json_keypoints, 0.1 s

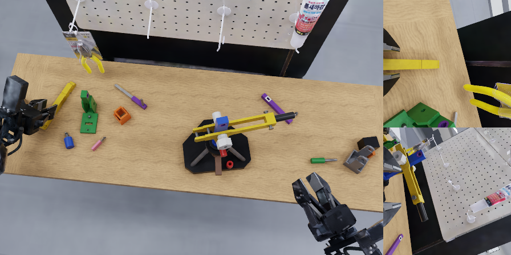R 355 -235 331, 83 55 -2, 49 -75 -44, 42. L 538 447 162, 66 -24 -71, -35 -94 -1, 30. Camera 136 -7 1164, 36 4 -93, 11 -99 0
{"right": {"points": [254.5, -301.3, 333.4, 339.4, -211.9, 345.1, 369.7, -258.4, 317.6]}, "left": {"points": [458.9, 476.4, 247.6, 529.4, 423.8, 162.2, 547.1, 470.6, 162.7]}}

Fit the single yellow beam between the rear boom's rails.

{"right": {"points": [254.6, -301.4, 333.4, 339.3, -211.6, 345.2, 369.9, -258.7, 317.5]}, "left": {"points": [472.9, 470.0, 234.8, 543.2, 416.4, 149.8, 561.1, 463.6, 149.9]}}
